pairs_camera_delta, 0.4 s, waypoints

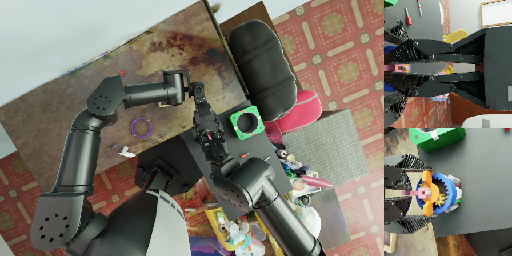R 72 26 692, -6 -35 93, -97 24 2, 8. L 84 71 713, 25 90 35, -97 25 4, 75. Camera 819, 0 11 -99

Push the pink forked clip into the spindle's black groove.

R: position x=+1 y=+6 z=+1 rotation rx=-0.1 ry=+0.0 rz=+0.0 grip=-8 | L: position x=-1 y=-1 z=+5 rotation rx=+0.2 ry=-0.7 rz=-0.3 grip=-42
